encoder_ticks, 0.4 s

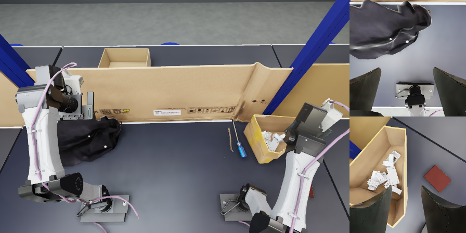R joints -27 57 69 -51 28 16, 199 -490 288, 40 -73 -56, -85 -52 6, 48. L joints 11 86 110 -87 4 9, 276 356 316, 47 2 -88, 2 -100 0, 87. Camera -104 -3 922, 53 0 -85, -1 -100 0
1742,2696,2831,1468,2367,2233,48,2176,3025,3304,1058,2098,2146,87

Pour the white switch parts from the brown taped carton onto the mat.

1695,2720,2750,1493,2310,2237,48,2176,3025,3304,1058,2098,2146,87
